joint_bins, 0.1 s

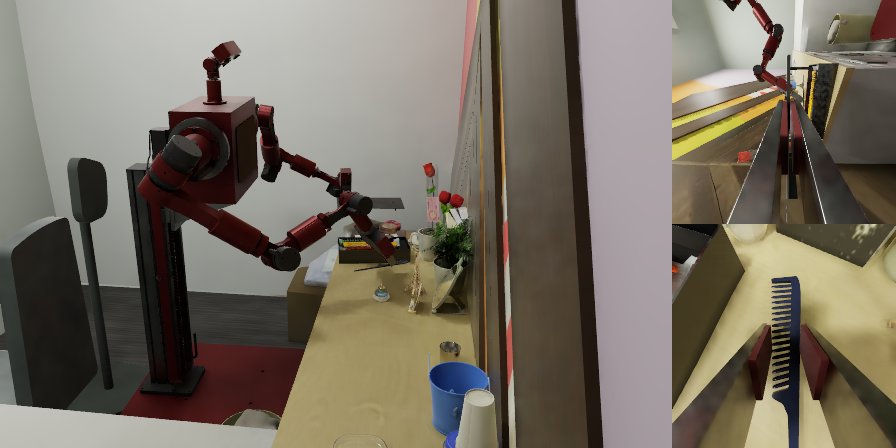R joints 142 -108 -123 -59 13 76 10, 545 81 55, 47 32 -82, 51 -86 -4, 23. L joints -82 -43 97 -67 41 -95 28, 362 503 138, 14 -99 -1, -1 1 -100, 2. Camera 564 -1837 882, -10 93 -34, 99 10 0

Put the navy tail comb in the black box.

135 114 132 145 112 127 148 25 128 128 128 128 128 128 128 0
